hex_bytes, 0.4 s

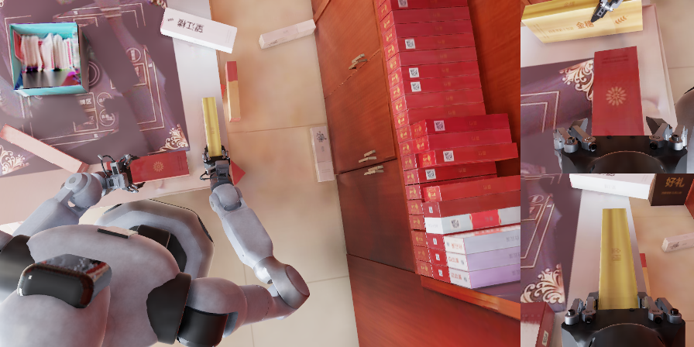R 58 1511 242, -10 71 70, 99 0 13, 47. L -192 1474 144, 43 86 27, 19 21 -96, 85. Camera 1573, 15 98 9, 99 -15 0

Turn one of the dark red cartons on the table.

8AE8226017CA7F782445B764865A207F480981D10E
